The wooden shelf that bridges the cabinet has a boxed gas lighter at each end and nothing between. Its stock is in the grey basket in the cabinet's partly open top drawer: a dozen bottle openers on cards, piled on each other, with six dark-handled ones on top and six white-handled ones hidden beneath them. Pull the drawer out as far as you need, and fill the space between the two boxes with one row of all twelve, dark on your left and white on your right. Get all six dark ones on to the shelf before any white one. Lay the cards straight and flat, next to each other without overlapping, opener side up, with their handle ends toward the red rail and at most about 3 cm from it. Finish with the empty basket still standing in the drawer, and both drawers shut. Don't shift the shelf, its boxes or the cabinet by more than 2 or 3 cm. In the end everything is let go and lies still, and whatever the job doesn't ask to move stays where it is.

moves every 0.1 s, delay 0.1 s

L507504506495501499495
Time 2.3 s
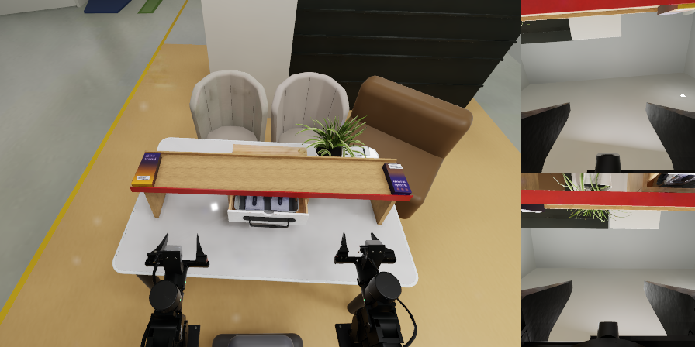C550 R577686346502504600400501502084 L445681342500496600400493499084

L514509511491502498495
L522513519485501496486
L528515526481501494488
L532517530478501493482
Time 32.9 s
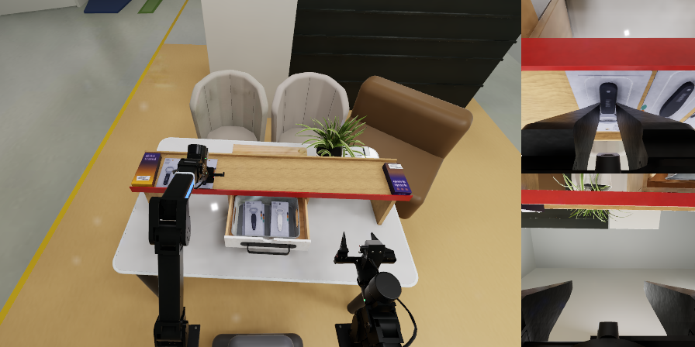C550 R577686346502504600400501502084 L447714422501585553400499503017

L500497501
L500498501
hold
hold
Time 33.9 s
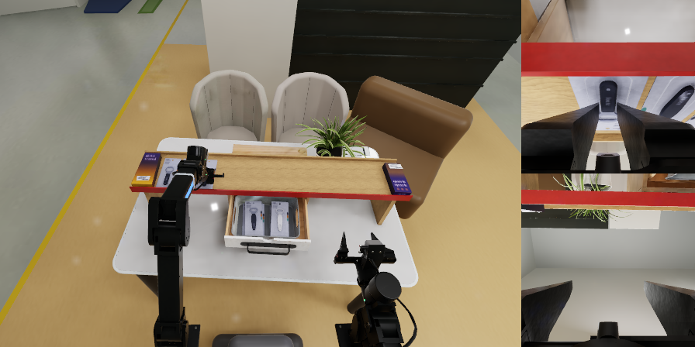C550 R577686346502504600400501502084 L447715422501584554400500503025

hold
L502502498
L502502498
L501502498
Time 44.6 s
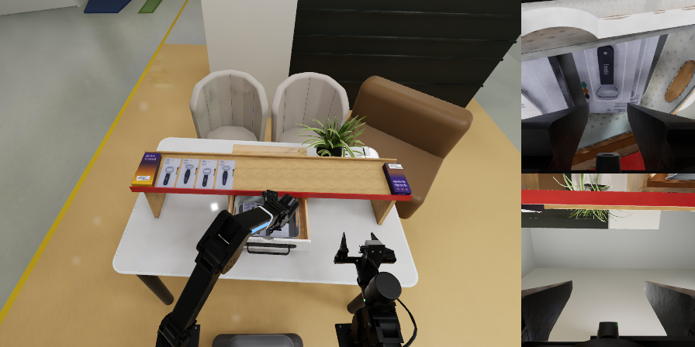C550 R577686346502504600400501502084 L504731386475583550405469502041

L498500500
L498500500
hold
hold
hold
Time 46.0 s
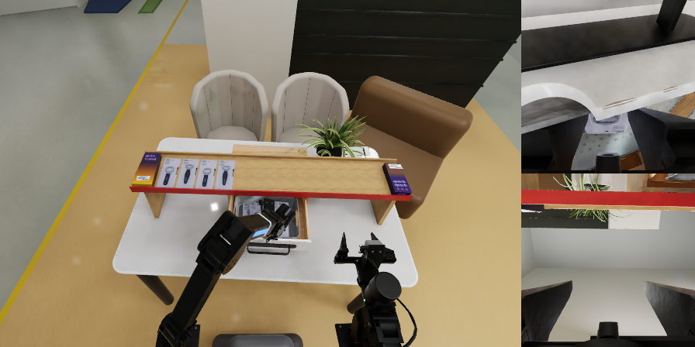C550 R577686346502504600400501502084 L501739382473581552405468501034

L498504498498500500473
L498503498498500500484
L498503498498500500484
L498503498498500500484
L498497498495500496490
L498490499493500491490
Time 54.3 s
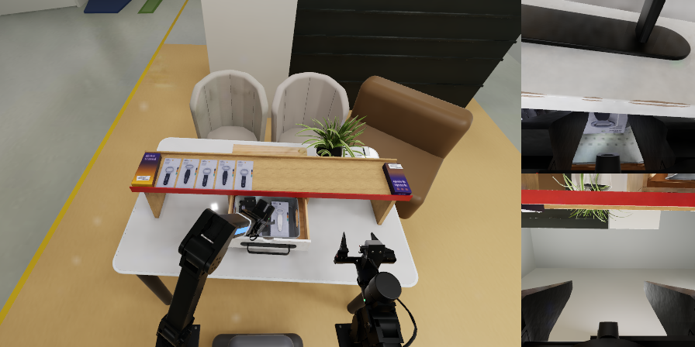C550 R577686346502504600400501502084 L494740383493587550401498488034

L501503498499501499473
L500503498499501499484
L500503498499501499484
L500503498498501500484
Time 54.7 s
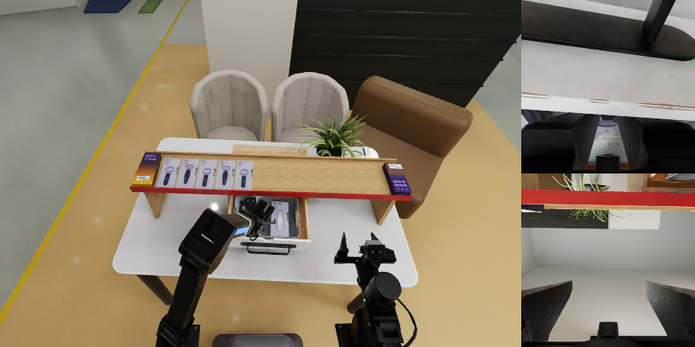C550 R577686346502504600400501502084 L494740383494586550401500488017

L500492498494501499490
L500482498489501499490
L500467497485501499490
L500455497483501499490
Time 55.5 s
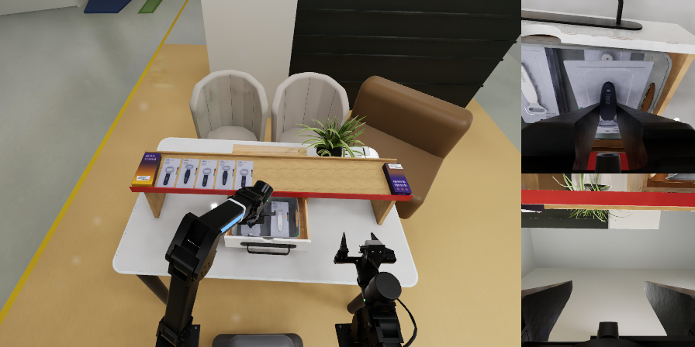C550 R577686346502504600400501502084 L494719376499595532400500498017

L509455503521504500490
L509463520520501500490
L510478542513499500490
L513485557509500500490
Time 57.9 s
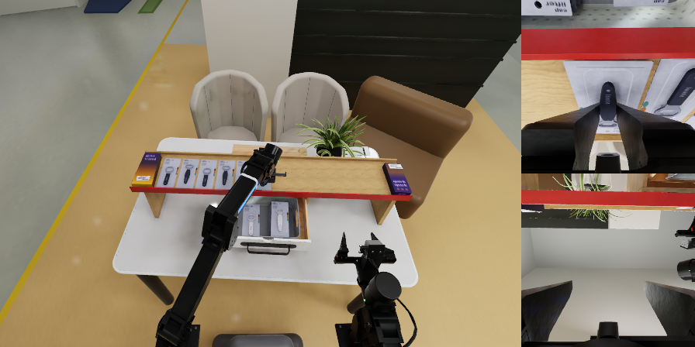C550 R577686346502504600400501502084 L506714423501586550400500504017

hold
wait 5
L500503499
L501506499498499500490
L501504500499499500516
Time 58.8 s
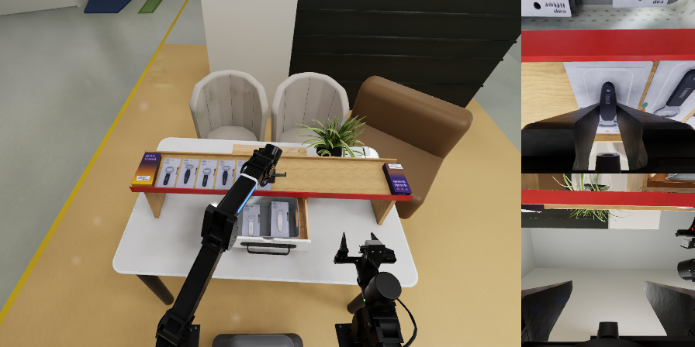C550 R577686346502504600400501502084 L506714423501586550400499504017

L500505498498499500516
L500505498498499500512
L501504498
L500506497
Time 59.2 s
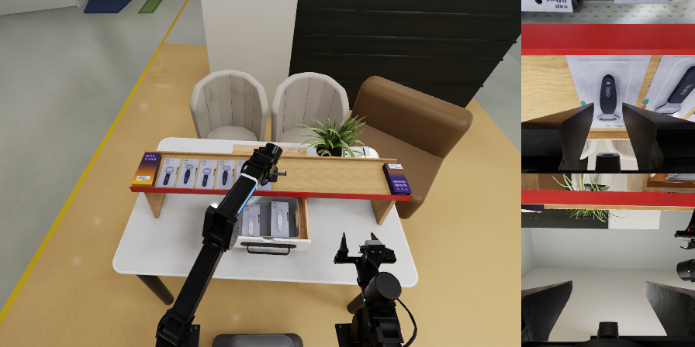C550 R577686346502504600400501502084 L506713423501586551400500503031

L500506497
L500505498
R493503506495500500500 L500494496
R485505513490500501500 L500483493
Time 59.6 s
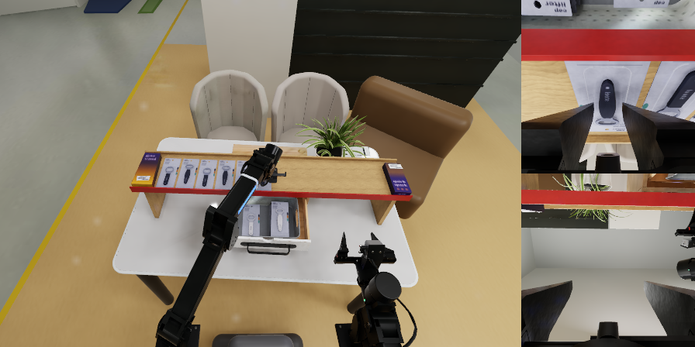C550 R576687346501505600400501501084 L506715423500587549400499502031

R477506522484502501489 L493474486501501500500
R471506529480504501489 L485470479502501500500
R467508534477505502487 L472476475506501498500
R465509535476505503492 L460487471507500498500
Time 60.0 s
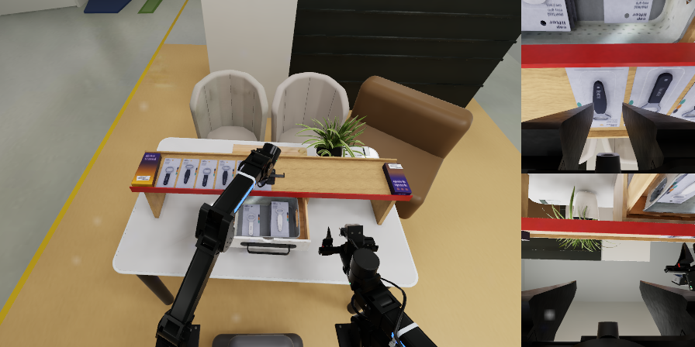C550 R564691355500531595400502499073 L501708414500588548400498503031

R464513534474505503488 L452495469507500498500
R463517532472504503491 L453494468508501498500
R463519531471503502488 L453493466508502498500
R462520530471502502492 L453493465508502498500
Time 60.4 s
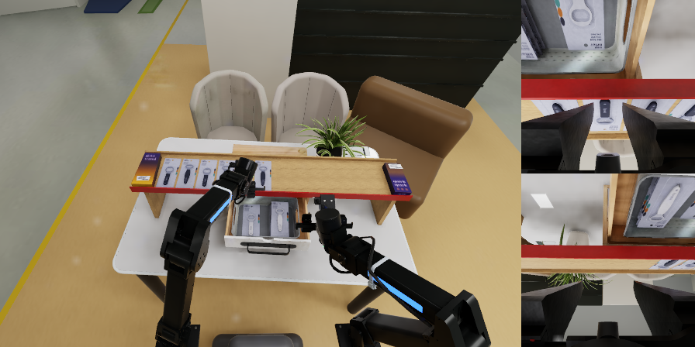C550 R549695369503562579400501503058 L482707399500585552400499502031

R462526527473502502490 L452494465508502499500
R464531523475502501494 L452495465508502499500
R469538517480502501494 L456494468507502499500
R473541513484501501500 L460494470506502499500
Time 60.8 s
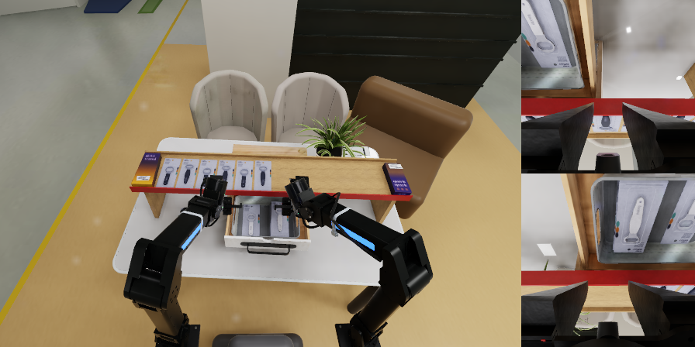C550 R534704381502583555400500504046 L463707383500581558400500501031

R479544509490501500500 L472495478505503499500
R482544507495501500500 L481496485504503500500
R486536505 L493496494504502500500
R489527505 L499495499503502500500
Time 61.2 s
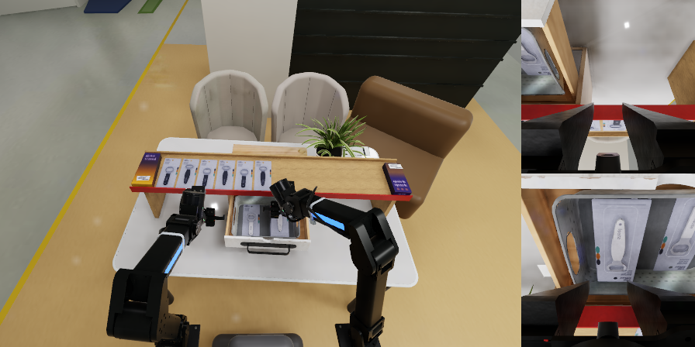C550 R526720384503590544400501505044 L452707374501579561400499502031

R495516503 L501495502
R499509500 L501495502
R501505499 L501495502
R501505499 L501495502
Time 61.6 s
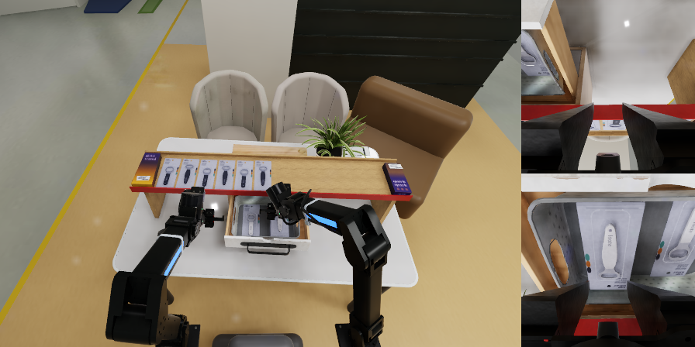C550 R524724385502589545400499505044 L451707374501579562400499503031

R501505499 L501496502
R501505498 L500498501
R501503499
R501502499
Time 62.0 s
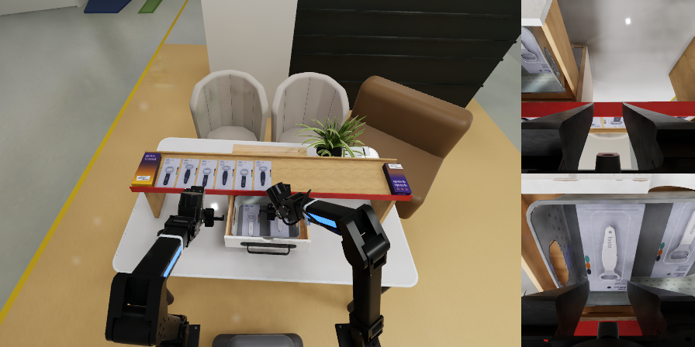C550 R524725385502589545400500505044 L452706374502578563400499503031

R501502500
R501501500
hold
hold
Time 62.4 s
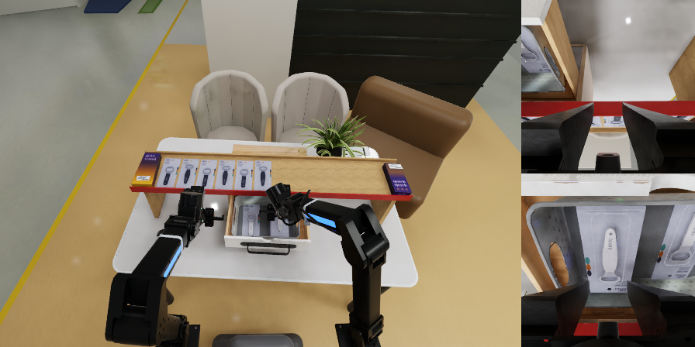C550 R524725385503590544400500506044 L452706374502578563400499503031

hold
R500502498
R500505497
R500505497
R500505498
R500506497
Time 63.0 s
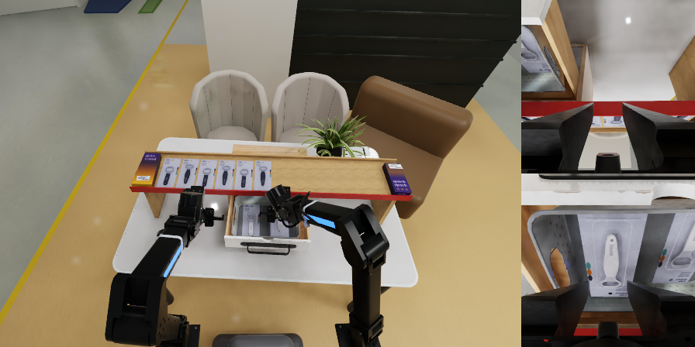C550 R524727383503590544400501506044 L452706374502578563400499503031

R499505497
R499505498
R499505498
R500506497
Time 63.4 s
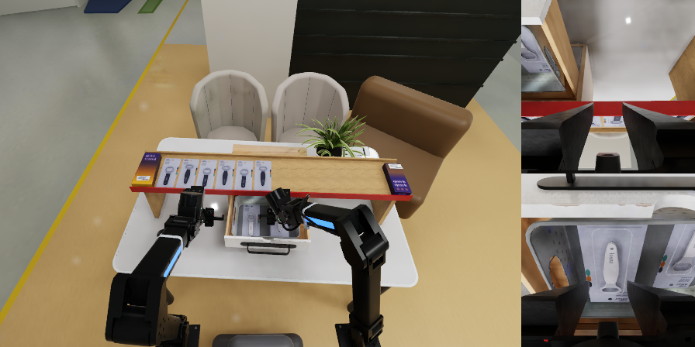C550 R524729382503590544400500506044 L452706374502578563400499503031

R499506497
R499507498
R499505499
R500504500
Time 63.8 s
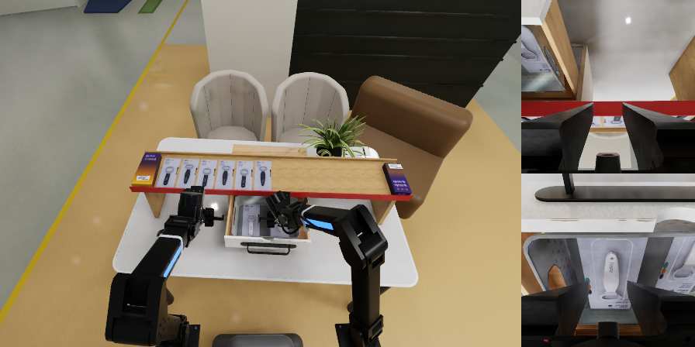C550 R524731381503590544400500506044 L452706374502578563400499503031

R500504501
R500506501
R500506500
R500505500
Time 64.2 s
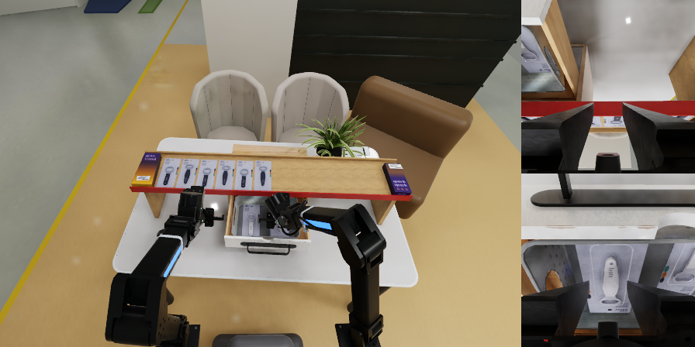C550 R524733381503590544400500506044 L452706374502578563400499503031

R500505501
R500505501
R500500500
R500500500
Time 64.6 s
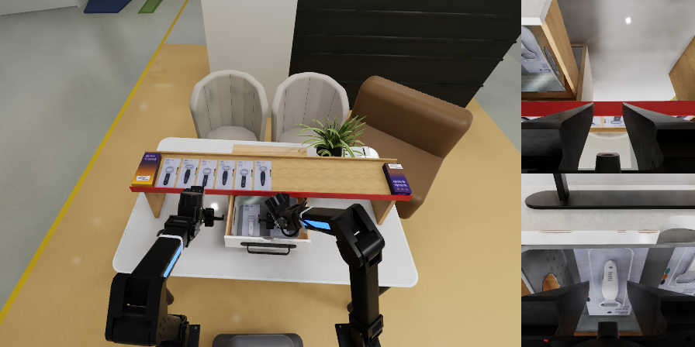C550 R524734381503589545400500506044 L452706374502578563400499503031

hold
hold
R500502499500500500460
R500503499500500500460
R500502500500500500471
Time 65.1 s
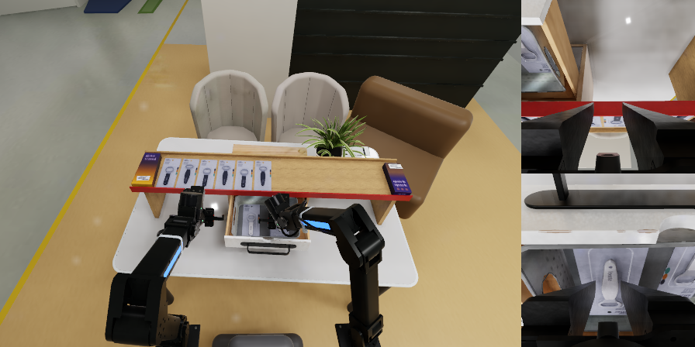C550 R524734381503589545400500506023 L452706374502578563400499503031

R501502499499500500483
R501495499495500500483
R501488499490500500483
R501477494486499500490
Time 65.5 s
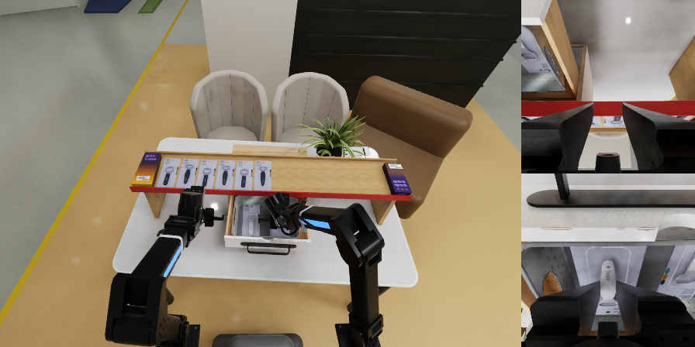C550 R524733381503591542400501506018 L452706374502578563400499503031

R500469490485499501490
R500463477490498501490
R501458469496498501490
R499460476504498500490
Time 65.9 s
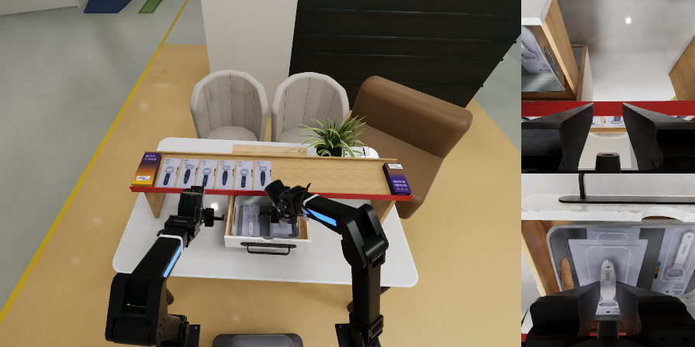C550 R524721377503595530400502504018 L452706374502578563400499503031

R499466485508499500490
R502475496510501499490
R502479502510501499490
R502480516510501500490
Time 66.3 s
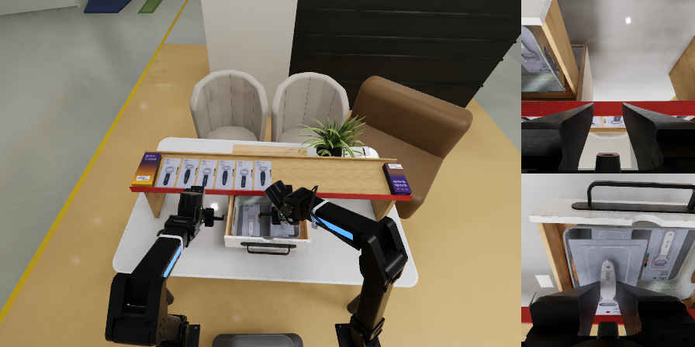C550 R524709371503593538400502503018 L452706374502578563400499503031

R502478527510500500490
R503483548507500500490
R505492562504500500490
R506500566
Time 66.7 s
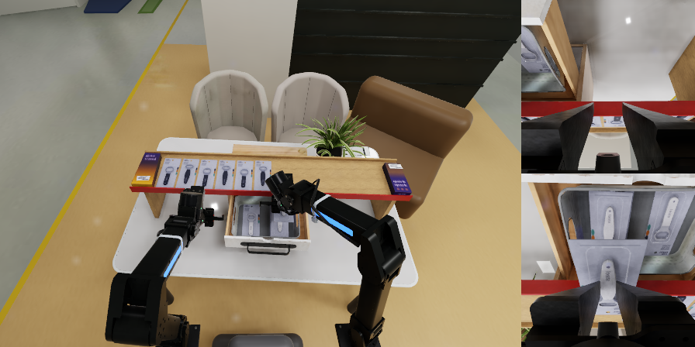C550 R524704384503589546400501504018 L452706374502578563400499503031

R504501565499498500490
R501500563498497501490
R502501561498498501490
R504510546498498500490
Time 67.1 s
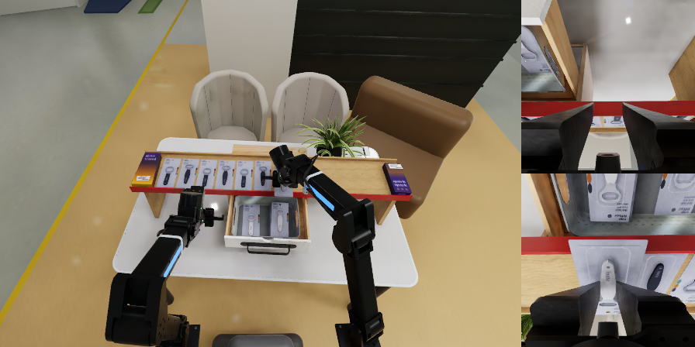C550 R526704411503589546400501505018 L452706374502578563400499503031

R503518531497498500490
R500522515497498500490
R499523505
R498512503
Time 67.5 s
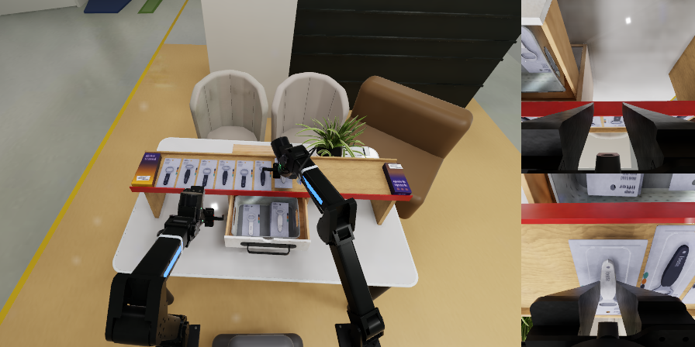C550 R527712422504590543400502505018 L452706374502578563400499503031

R497502504
R498497504502499502490
R499498503
R499497503
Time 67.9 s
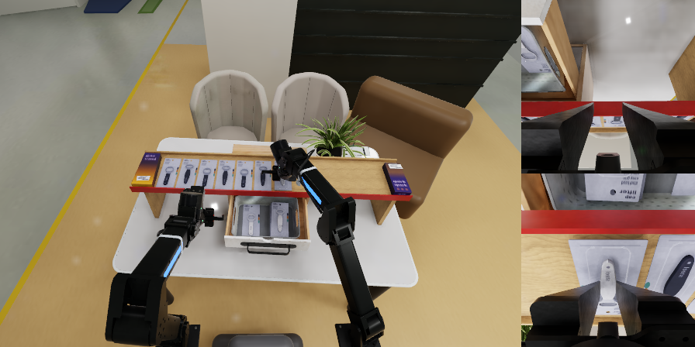C550 R527715422504590543400502505018 L452706374502578563400499503031

R499496503
R499496503
R499497502
R499498501
